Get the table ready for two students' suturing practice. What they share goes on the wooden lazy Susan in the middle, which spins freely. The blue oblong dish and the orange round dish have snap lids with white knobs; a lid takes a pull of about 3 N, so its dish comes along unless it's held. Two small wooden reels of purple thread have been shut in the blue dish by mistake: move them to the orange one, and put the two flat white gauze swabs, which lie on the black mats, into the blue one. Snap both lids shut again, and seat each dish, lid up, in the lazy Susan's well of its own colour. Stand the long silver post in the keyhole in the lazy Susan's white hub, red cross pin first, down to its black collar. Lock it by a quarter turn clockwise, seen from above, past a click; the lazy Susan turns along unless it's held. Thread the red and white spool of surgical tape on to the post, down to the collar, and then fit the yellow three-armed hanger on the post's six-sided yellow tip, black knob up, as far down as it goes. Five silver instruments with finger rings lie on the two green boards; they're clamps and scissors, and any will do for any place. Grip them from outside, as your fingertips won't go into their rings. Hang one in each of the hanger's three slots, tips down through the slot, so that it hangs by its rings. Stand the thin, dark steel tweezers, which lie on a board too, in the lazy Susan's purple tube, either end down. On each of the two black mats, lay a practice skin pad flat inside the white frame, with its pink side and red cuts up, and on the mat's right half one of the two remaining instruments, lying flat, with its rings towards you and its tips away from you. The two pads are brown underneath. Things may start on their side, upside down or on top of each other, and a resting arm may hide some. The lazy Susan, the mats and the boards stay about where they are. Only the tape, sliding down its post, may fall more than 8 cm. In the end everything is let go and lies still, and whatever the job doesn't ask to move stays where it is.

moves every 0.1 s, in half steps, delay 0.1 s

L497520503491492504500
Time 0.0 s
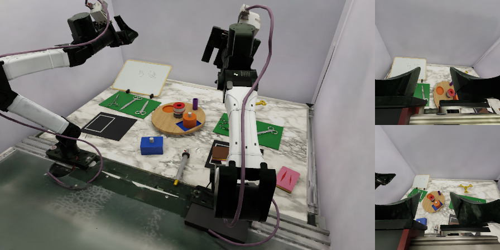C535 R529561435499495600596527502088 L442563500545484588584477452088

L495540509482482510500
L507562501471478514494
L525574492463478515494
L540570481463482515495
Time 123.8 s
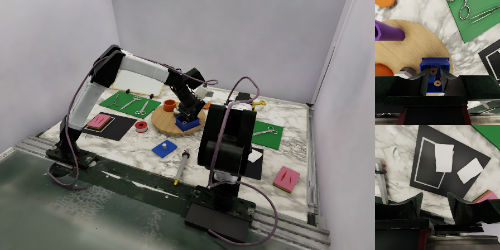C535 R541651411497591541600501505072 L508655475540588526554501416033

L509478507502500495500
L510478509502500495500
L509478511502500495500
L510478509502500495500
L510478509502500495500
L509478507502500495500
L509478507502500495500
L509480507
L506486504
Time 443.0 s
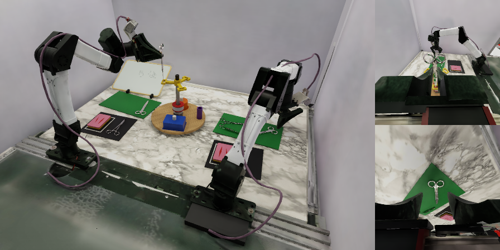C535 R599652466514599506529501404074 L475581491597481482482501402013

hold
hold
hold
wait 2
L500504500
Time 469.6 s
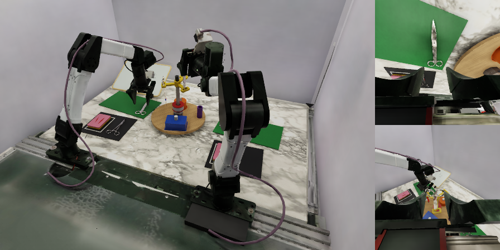C535 R499585474449493586586503551054 L445652510502599517598501481066

R503456497516500502490
R500462496513500501490
R500470496509500501490
R499482498
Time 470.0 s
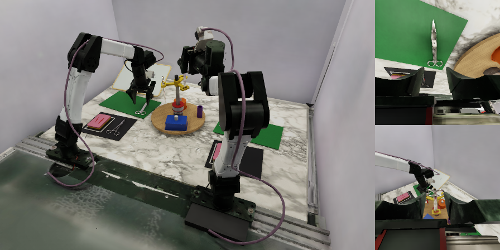C535 R499581474449488585586500551054 L445652510502599517598501481066

R500496500
R499508503
R499512503
R499512503
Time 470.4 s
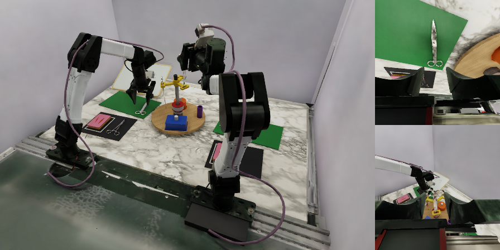C535 R499578474449485585586499552054 L445652510502599517598501481066

R499512503
R499512503
R499512503
R499512503
R499512503
R499512503
R494506500500490500490
R489502500503478501490
R493504503503476501490
R500498506505478502490
R504492505507484501490
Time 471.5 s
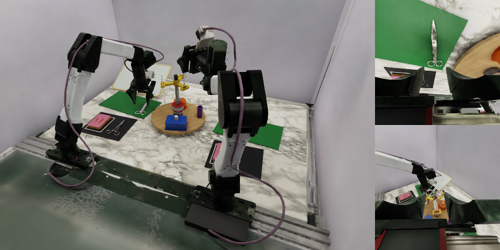C535 R499581475443488581582500557054 L445652510502599517598501481066

R504492505507488501490
R503496501505492502490
R499498498503496503490
R498500496
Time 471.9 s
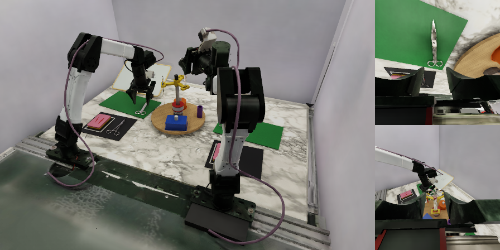C535 R500583476440488579579500561054 L445652510502599517598501481066

R498506496
R498514496501498502490
R498512496
R498510496
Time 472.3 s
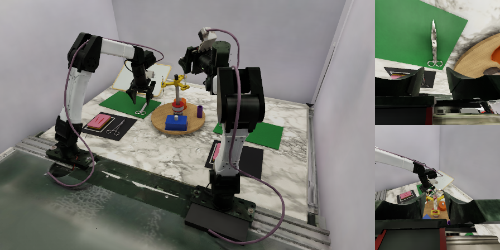C535 R500582476439486578579498561054 L445652510502599517598501481066

R498510496
R498512496
R498512496
R498512496
R498510496
R498512496
R498512496
R501512497
R501508497
hold
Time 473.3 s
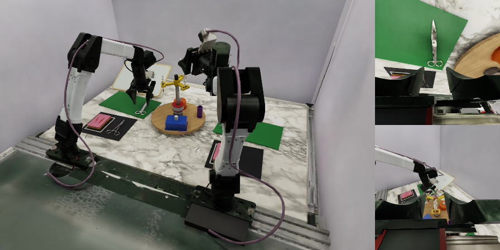C535 R499583475439487578579500562054 L445652510502599517598501481066

hold
hold
hold
hold
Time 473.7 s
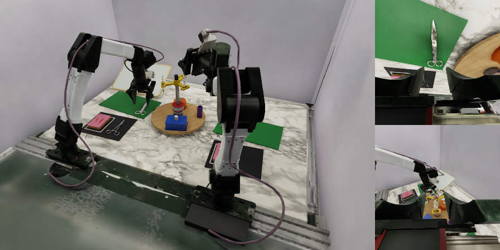C535 R499584475439487578578500562054 L445652510502599517598501481066

hold
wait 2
R500498500504502500490
R500494500509502501490
R500504500511504500490
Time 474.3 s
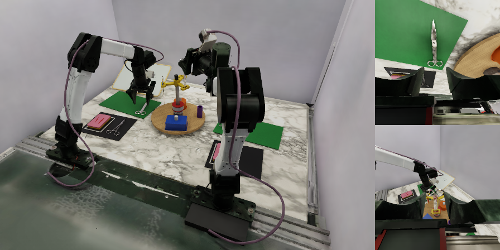C535 R500584475439486578579500562054 L445652510502599517598501481066

R501514502511504500490
R501536502509504501490
R500550504507504501490
R500564504504504500490
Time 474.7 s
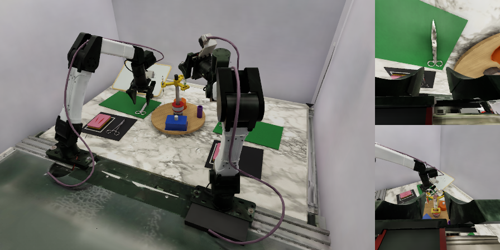C535 R500588474439484577579498562054 L445652510502599517598501481066

R500564504504504500490
R500540504506504500490
R502532504506504500490
R502524504506504500490
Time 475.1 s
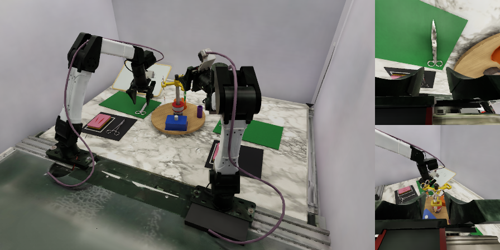C535 R500600474439486578579499562054 L445652510502599517598501481066

R502528504504504500490
R500526504
R500522504500504500490
R500516504
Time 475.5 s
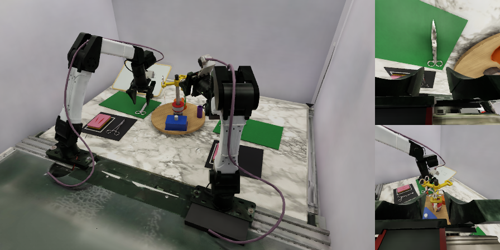C535 R500605474439485578579499562054 L445652510502599517598501481066

R500516504500504500490
R500520506
R500516506
R500514506497504499490
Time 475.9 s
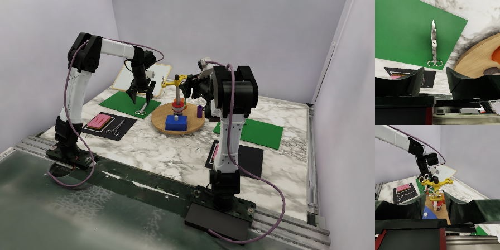C535 R500607474439486578579499562054 L445652510502599517598501481066

R500512504
R500506504
R500502504
R500502506
R500502506
R500502506
R500502506
R500502506
R500502506
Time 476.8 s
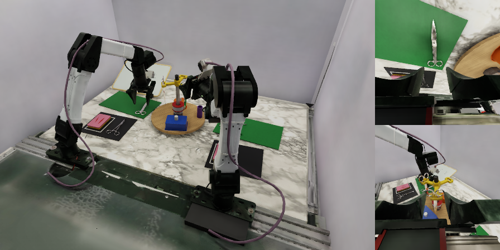C535 R500608474439486578579499561054 L445652510502599517598501481066

R502502506
R502500504
hold
hold
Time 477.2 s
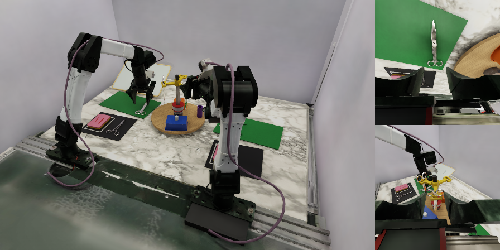C535 R501609474441487579580500560054 L445652510502599517598501481066

R498496501
R496496502
R496496500
R496496500500498500518 L495504498494500500465
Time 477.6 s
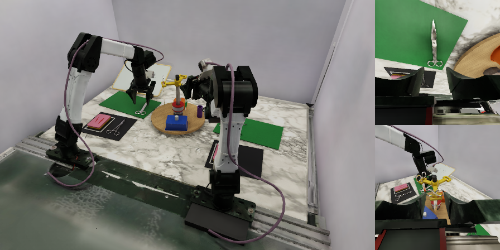C535 R501609475441487580580500559054 L445652510502599517598501481066

R497496499501498502518 L492508497487500501465
R497496499501498502517 L496520510487500501475
R497492499 L500534526487498501500
R501490491504496500500 L498564522486500504500
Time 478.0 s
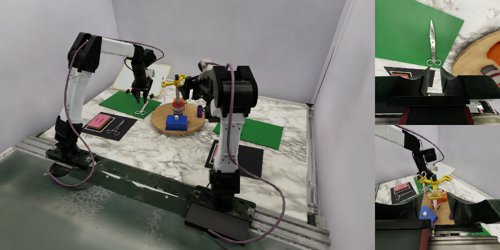C535 R501609475441488580580500560070 L447650510504599516598499480031

R502488484507494501500 L488588514484498504500
R507492475504494500500 L480586500485498506500
R511496465503492501500 L482576499489498505500
R521506452496494502500 L482564494489500505500
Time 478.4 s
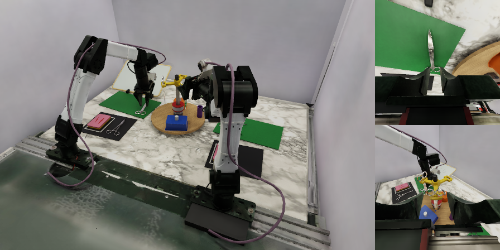C535 R500609474440487579579500561070 L447656513504599513598499481031

R533518445488496503500 L480562489490500506500
R537510448488498503500 L480552489490500506500
R531500455491500504500 L480542489490500508500
R520502466491498504500 L481536491492500506500
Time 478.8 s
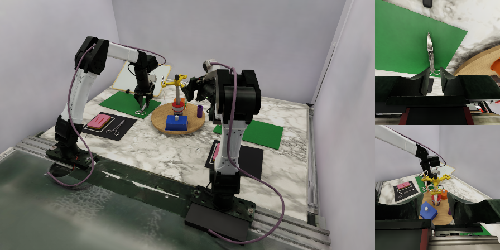C535 R505606468440487579580499561070 L448659513504599513598498481031

R512506476493498503500 L482534492492500506500
R508512484491498504500 L482536492492500506500
R506512489493498503500 L482536492492500508500
R507506491494498502500 L481536491492500508500
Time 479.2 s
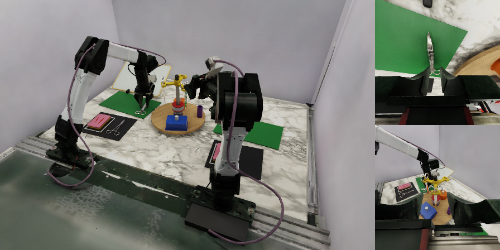C535 R506603466440486579580498560070 L448659513504599513598498481031

R507500491 L482536492492500506500
R508496492497498503500 L483534490492500506500
R508500492 L485528491492498506500
R507508495 L489516494495498504500
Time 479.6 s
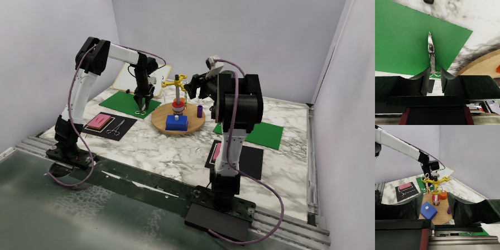C535 R507602465440486579580498561070 L446662512503599511598499481031

R505510496 L495508498
R505508496 L495508498
R505510496 L495508498
R505510496 L495508498
R505508496 L495508498
R505508496 L495508498
R505508496 L495508498
R503510497 L495508498
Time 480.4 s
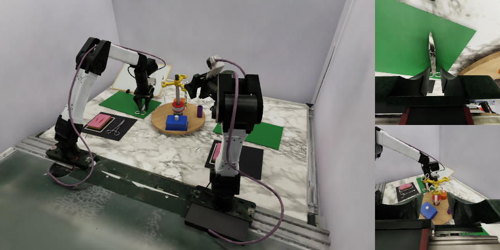C535 R507602465440485578579499561070 L446662512502599510598500481031

R501512497 L495508498
R499512498 L495508498
R500510500 L495508498
R500504500 L495508498
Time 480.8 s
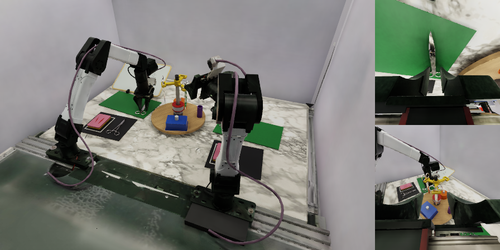C535 R507602465439485578579500561070 L446662512502599510598500481031

L495508498
L495508498
L495508498497500503469
L495508498497500503469
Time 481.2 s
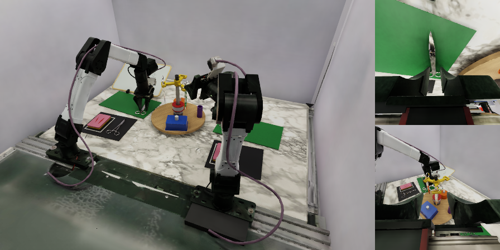C535 R507603465439486578579500561070 L446662512502599510598500481026

L497508497498500501480
L497508497498500501488
L497508497498500501487
L497508497498500501487
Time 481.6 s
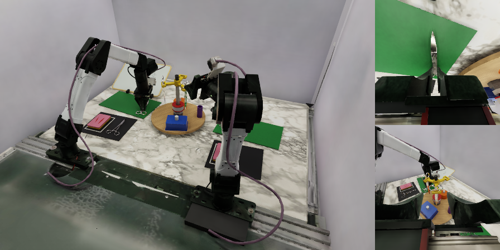C535 R507603465439486578579500561070 L446662512502599510598500481013

L497508497
L498508496
L498506496
L498506496
L498506496
L498506496
L498506496
L498506496
L498506496
L498506496
L498506496
L497506497
L497506497
R508510503491508504500 L494496492497498503490
R515518505485516511500 L490484487493496505490
R524526505476522516496 L489470489495490504490
R528524504474528522500 L489458494497484503490
R533522501474532526500 L488448498497470503490
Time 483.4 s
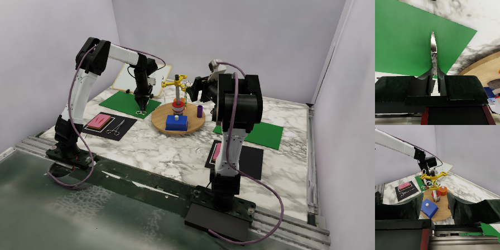C535 R510607465445491583583508556069 L446662512502599510598499481013

R536522498471536529500 L490438502501460502490
R538526497467538531500 L492442508503448501490
R535528496466540534500 L498446510506442500490
R534528494466540534500 L499448513508438499490
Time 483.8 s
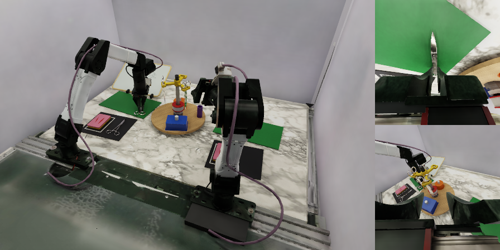C535 R515612465461499592589524538067 L443661510498600505600502497013

R534534492466540534500 L497450514508436499490
R535528496468542533500 L496450517510434498490
R536520498471542534500 L494450518510432498490
R534518499471540534500 L494450516511432500490
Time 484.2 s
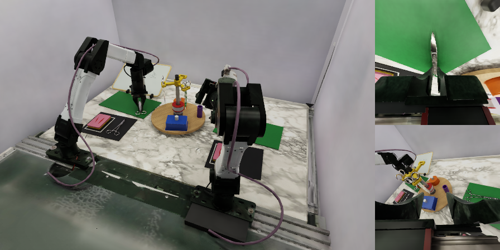C535 R520618464479511597590541515067 L441661511497600503597502524013

R536514498471540534500 L493448514509432501490
R534510499473540533500 L490448513509432501490
R531500502475540534500 L488446514509432501490
R529500503476540532500 L486446514511436500490
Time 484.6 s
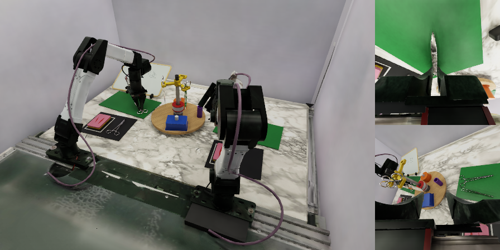C535 R526626462496528596584554488067 L440662512495600502586503551013

R532506504474540532500 L486446514512438502490
R534508503474542532500 L491446519514448498490
R536510502474544532500 L494448528518454497490
R536514502472544531500 L494458528519466499490
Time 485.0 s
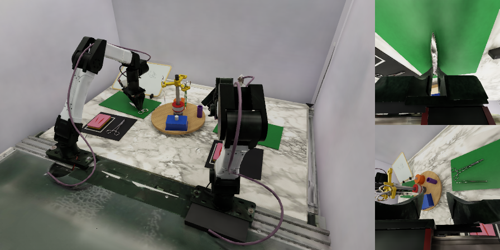C535 R530629461508542590571561465067 L438662513493600500570505571013

R535516501472544531500 L495470530519474499490
R535514501472542531500 L496480526515482500490
R537514500472544531500 L495490524515486500490
R538514497472544531500 L495496524513488501490
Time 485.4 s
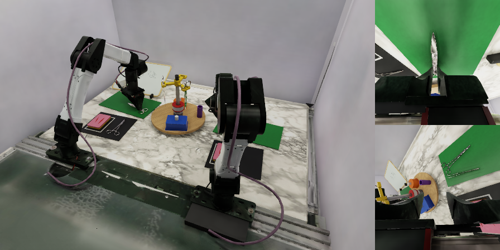C535 R534634460517558580555562443067 L437662513494600500564504576013

R536514498472544531500 L494504522514488503490
R535516496472544531500 L493506520512488504490
R537516495469544530500 L493510520510488504490
R533516497469544530500 L492512518509490505490
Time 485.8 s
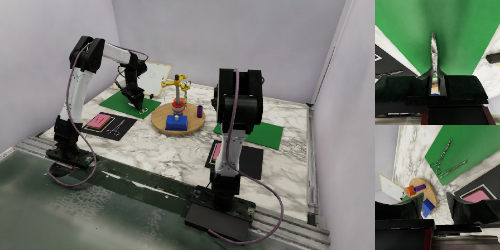C535 R538638459522573565533557425067 L437662513495600501564502577013

R529516497470542532500 L492514518509490505490
R528516495470542532500 L496508517508492503490
R527518491468542533500 L499502518508492503490
R525516492468542533500 L499502518510492502490
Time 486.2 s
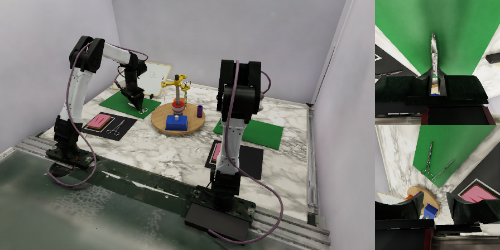C535 R544642459523585548510546412067 L437662513495600501564502577013

R521516493469542535500 L499502518510492502490
R520518492467542535500 L499502518508492503514
R520518490467542535500 L499504518508492503513
R519518488466542534500 L499504518508492503512
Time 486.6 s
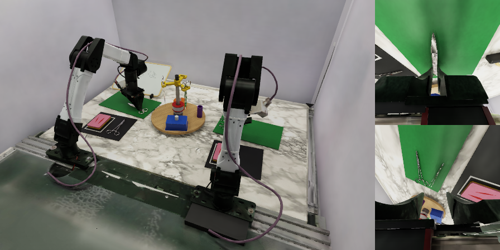C535 R549646459519594529487532406067 L437662512495600500564503577018

R516518487466540534500 L504504524513492501500
R518514490468538533500 L504504526513492501500
R517512493473534529500 L504504526513492501500
R512506493478528524500 L504504526513492501500
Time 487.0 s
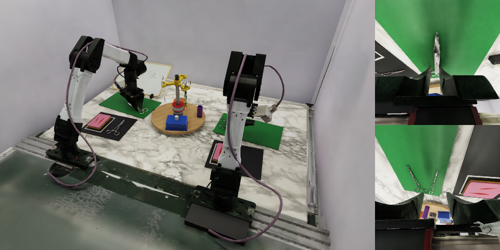C535 R554651460510599512467515407067 L437662511494600500563504577024

R506502493482522520500 L504504526513492501500
R503498497487518516500 L504504526513492501500
R504498500490516513500 L504504526513492501500
R504498500490514513500 L504504526513492501500
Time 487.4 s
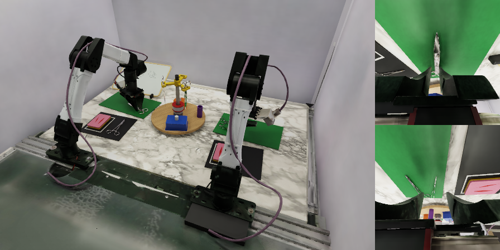C535 R556653460504600504457505410067 L437662511494600500563504577024

R505496502491512510500 L504504526513492501500
R506496504493512509500 L504504526513492501500
R503494501496508506500 L504504526513492501500
R500492500498506505500 L504504526513492501500
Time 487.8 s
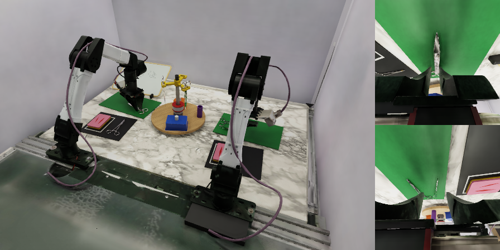C535 R558654461502600502454502411067 L437662511494600500563504577024

R497490499498504505500 L504504526513492501500
R497490499498504505500 L504504526513492501500
R497490499498504505500 L504504526513492501500
R497490499498504505500 L504504526513492501500
R497490499498504505500 L504504526513492501500
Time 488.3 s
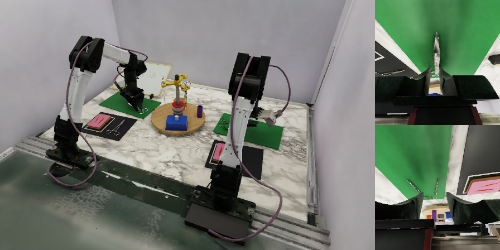C535 R558654461501600501453502412067 L437662511494600500563504577024

R497494497 L504504526513492501500
R497498497 L504504526513494501500
R497502497 L504504526513492501500
L504504526513492501500
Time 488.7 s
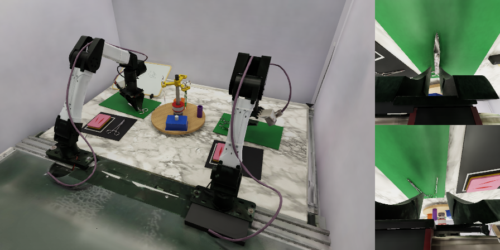C535 R558653461499600500452500412067 L437662511494600500563504577024

L504504526513492501500
L504504526513492501500
L504504526513492501500
L504504526513492501500
R501500508505506496460 L504502520512494504500
R500502515509514496460 L506500515512494504500
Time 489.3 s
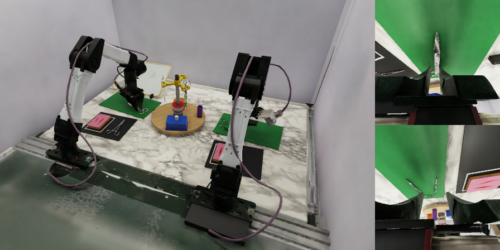C535 R558653461499600500451499413062 L437662511494600500563504577024

R496512512509516496471 L502492499509494505500
R492524506509514496500 L494484485505494507500
R487542495504510498500 L492464486503492507500
R489550494502506499500 L494446490503494507500
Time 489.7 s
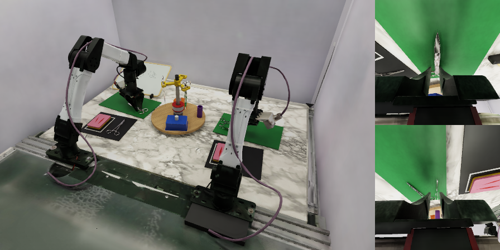C535 R558656461499600501445500416027 L436662511495600501562503578025

R494534500 L494446490503496507500
R494530502 L497430497505496507500
R493530499 L500416504507498506500
R491532495499498498500 L505406511510498502500
